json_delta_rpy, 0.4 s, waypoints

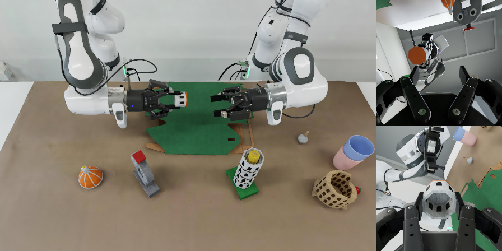R 486 -44 242, -9 99 -8, 38 -4 -93, 47. L 532 71 263, 7 -99 -15, 97 4 23, 75. Camera 1045 -31 878, -58 3 -81, 2 100 2

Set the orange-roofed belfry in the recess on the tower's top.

{"right": {"position": {"x": 17.8, "y": 11.0, "z": 8.0}, "rotation": {"roll": 4.1, "pitch": 3.7, "yaw": -0.9}, "grip": 0.08}, "left": {"position": {"x": -31.2, "y": -28.4, "z": -12.1}, "rotation": {"roll": -8.3, "pitch": -5.5, "yaw": -0.3}, "grip": 0.86}}
